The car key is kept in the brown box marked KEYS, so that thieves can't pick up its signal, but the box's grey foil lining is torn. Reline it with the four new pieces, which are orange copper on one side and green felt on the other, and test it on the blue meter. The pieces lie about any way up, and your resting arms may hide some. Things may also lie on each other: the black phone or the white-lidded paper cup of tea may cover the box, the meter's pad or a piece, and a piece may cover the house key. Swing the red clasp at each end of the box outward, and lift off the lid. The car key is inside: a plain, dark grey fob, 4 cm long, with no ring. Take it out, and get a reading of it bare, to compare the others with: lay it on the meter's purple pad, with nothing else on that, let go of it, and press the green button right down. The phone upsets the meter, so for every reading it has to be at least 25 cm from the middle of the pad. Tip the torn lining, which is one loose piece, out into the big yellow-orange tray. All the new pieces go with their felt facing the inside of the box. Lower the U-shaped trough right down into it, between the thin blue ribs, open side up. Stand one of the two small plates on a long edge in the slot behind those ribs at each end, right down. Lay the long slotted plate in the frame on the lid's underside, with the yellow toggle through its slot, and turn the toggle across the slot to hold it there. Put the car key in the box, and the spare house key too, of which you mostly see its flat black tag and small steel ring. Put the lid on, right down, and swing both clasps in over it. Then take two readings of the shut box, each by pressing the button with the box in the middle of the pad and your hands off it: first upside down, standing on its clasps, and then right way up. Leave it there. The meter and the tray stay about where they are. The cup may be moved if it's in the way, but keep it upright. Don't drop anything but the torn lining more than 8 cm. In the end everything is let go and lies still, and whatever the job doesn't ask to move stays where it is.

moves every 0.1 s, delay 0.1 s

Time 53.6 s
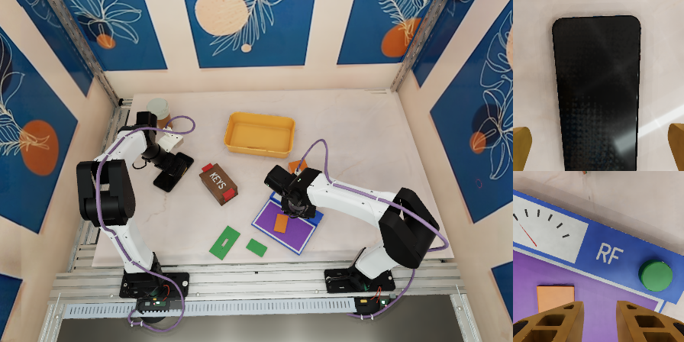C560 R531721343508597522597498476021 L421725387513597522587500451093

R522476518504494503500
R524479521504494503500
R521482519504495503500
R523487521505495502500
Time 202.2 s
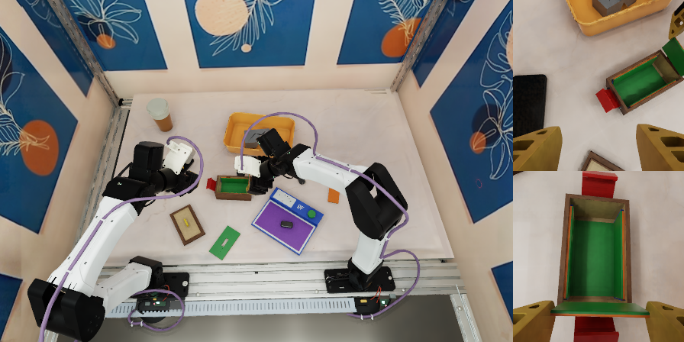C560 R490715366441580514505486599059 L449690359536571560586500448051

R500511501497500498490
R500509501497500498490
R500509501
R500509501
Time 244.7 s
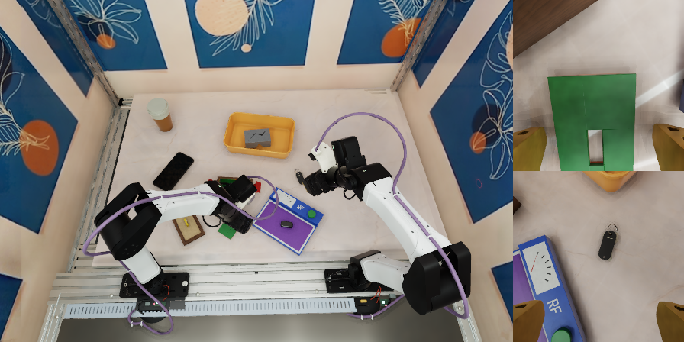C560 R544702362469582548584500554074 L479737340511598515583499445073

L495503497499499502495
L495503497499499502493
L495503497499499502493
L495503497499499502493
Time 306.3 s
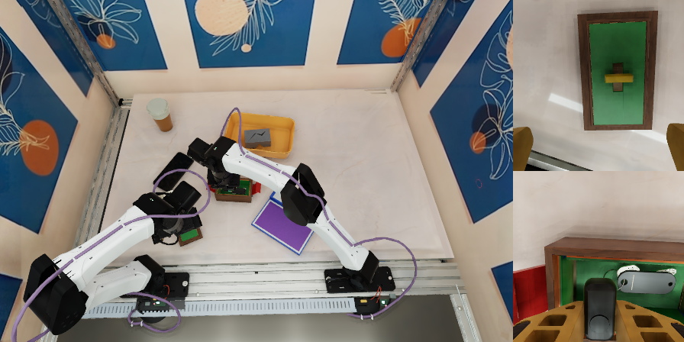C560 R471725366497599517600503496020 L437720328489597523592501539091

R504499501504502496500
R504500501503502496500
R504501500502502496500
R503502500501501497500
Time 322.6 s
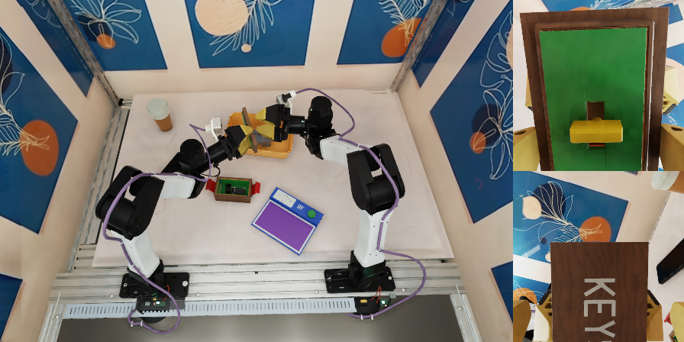C560 R497678395400499507501596527092 L495680387586487550502404472076

R495501500500499500500
R490500500500498500500
R490500500
R489501500500498500500
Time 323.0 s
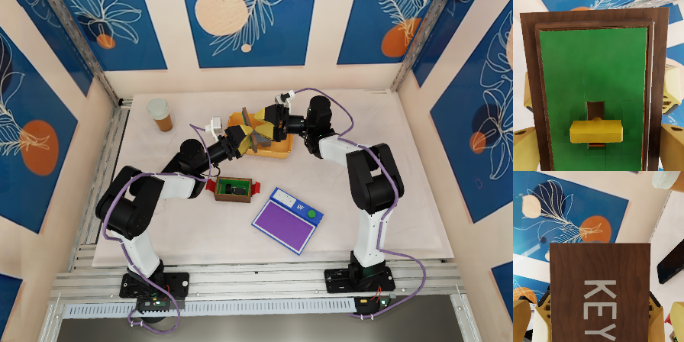C560 R496678395400499506500596527092 L495680387586487550502404472076

R491502500500498500500
R491502501
R493502501
R492502501500499500500
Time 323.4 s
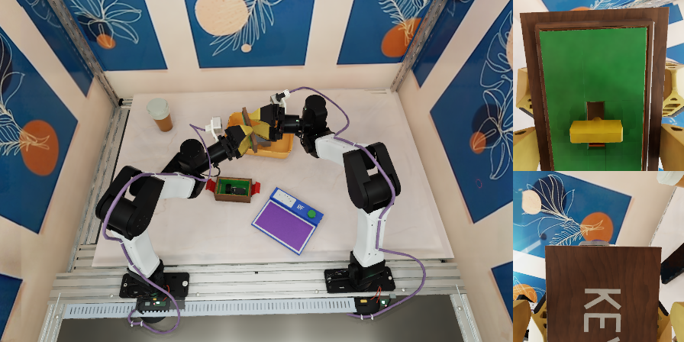C560 R493678394400499503500596528092 L495680387586487550502404472076

R492502502
R491502502500499501500
R493502501
R495501502
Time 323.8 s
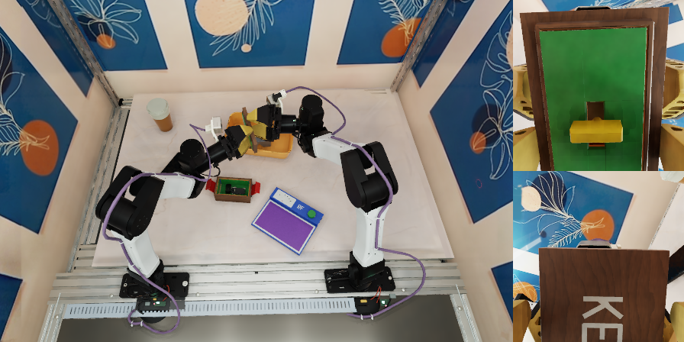C560 R491678394400499501499596528092 L495680387586487550502404472076

R498499502
R499498503
R499498503
R499498503500501501495
R499498502501501501495
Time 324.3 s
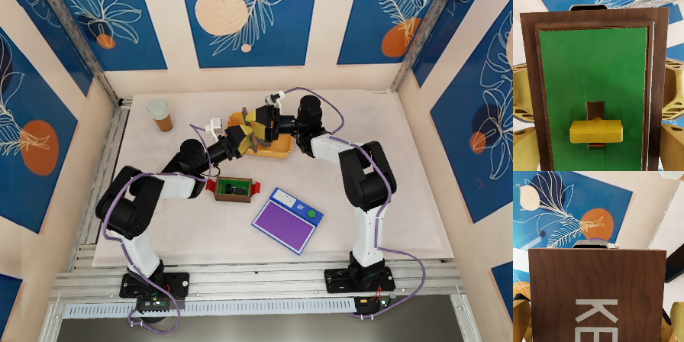C560 R490679394400499501499596527091 L495680387586487550502404472076

R499498501501500501490
R499498501501500500490
R500498500501500500490
R500499500500500500490
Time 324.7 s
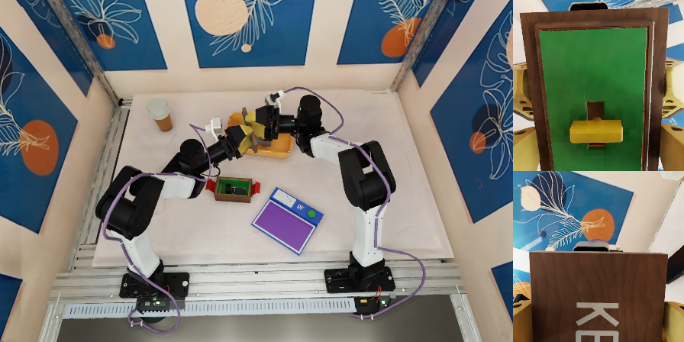C560 R490678394400498501498596528078 L495680387586487550502404472076

R500500499500500500490
R500500500500500500490
R500500500500500500495
R500500500500500500495
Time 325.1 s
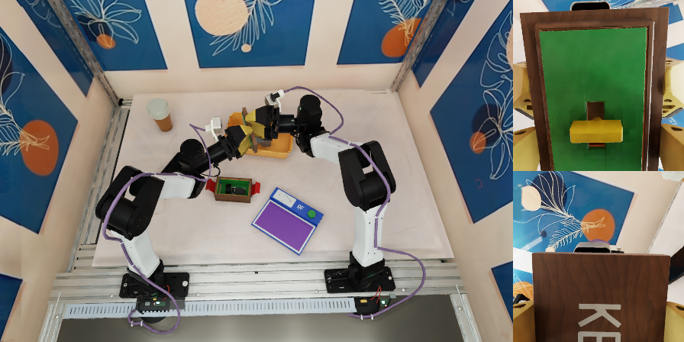C560 R490678395400498501498596528076 L495680387586487550502404472076

R500500500500500500495
R500500500500500500505
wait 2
L500500500500500500515
L500500500500500500515
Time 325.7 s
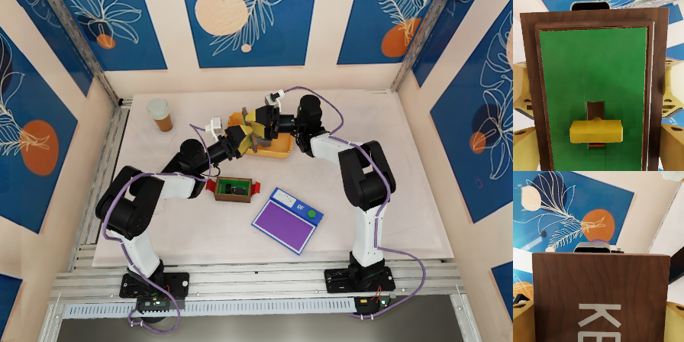C560 R490678395400498501498596528076 L495680387586487550502404472078

L500501500500500500509
hold
L500502501
L500502501
L488496484503504500500
L476489468506508500500
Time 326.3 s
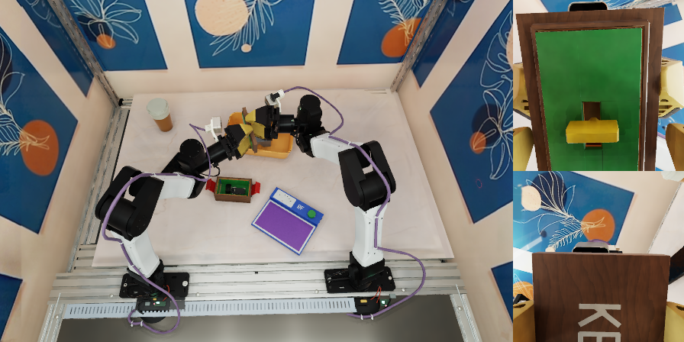C560 R490678395400498501498596528076 L494680387586487550502404472090

L461515457504507516500
L457539454502506532500
R506527487504495489500 L456556448500507547500
R512553475509489478500 L457569442496509555500
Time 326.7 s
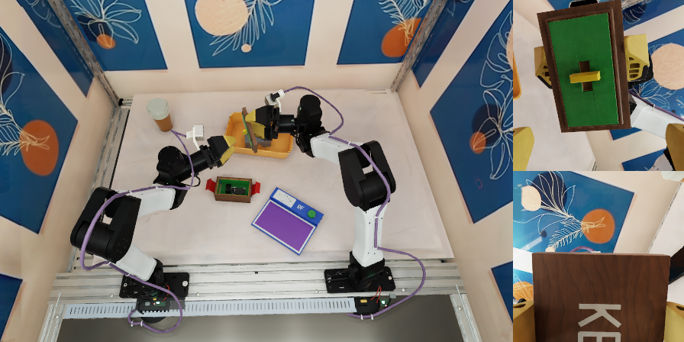C560 R490679395400499501499596529076 L480680376587496549517408464090

R512552463514483472500 L457566440496510556500
R511534452520478472500 L452561437496510557500
R506518456526477472500 L446546440500508559500
R500514461530476471500 L440527446506507560500
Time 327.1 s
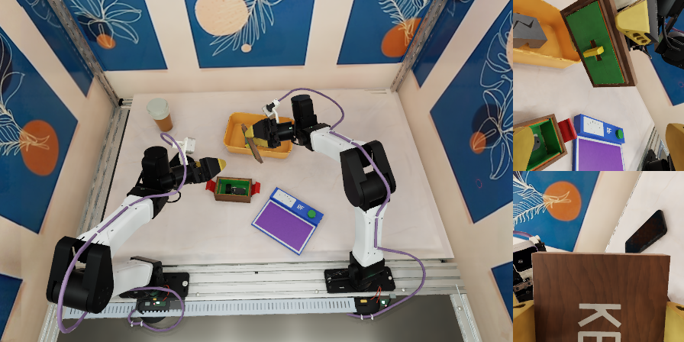C560 R491692391402521494516590540076 L469690364582531548552425459090

R497519465530477469500 L437517451509505561500
R497528469528478468500 L437517454507503560500
R500541472522481467500 L445518460504500552500
R504545475518484467500 L451515467503497545500
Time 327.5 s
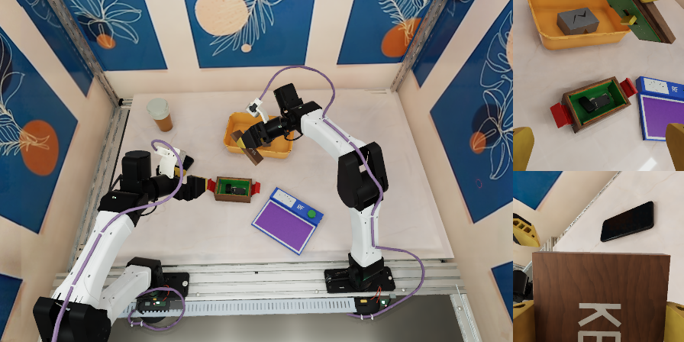C560 R485692385413548488525564572076 L452688354557558558581471449090

R504540479518486469500 L470508474501499530500
R503532482519486470500 L487501481501502518500
R501526483519486471500 L497500488498503510500
R500525484519486472500 L499501492497502506500
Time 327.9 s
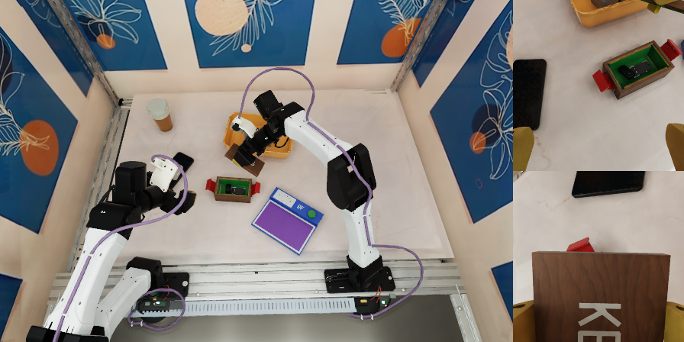C560 R482702380432573490528538588076 L443690347539568563586498449090

R502526483519487471500 L500501494496501503500
R503527483519488471500 L500500495496500502500
R498524480516488474500 L501499495496501501500
R492522478514487478500 L502499495496501501500
